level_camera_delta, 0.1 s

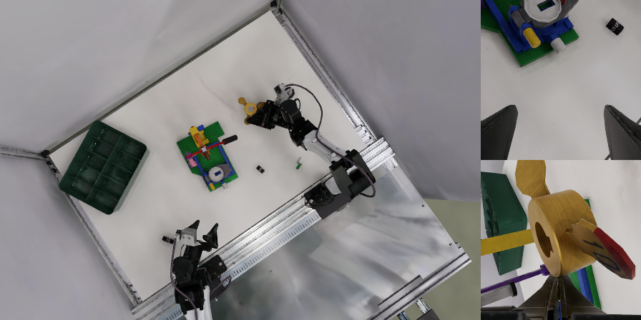R 37 1304 253, -82 46 34, 49 87 0, 2. L -119 1242 -131, 25 35 90, 93 -33 -13, 67. Camera 1425, 0 100 8, 100 0 0

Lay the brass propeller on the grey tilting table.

R473456500532482510498 L500490490509503516501
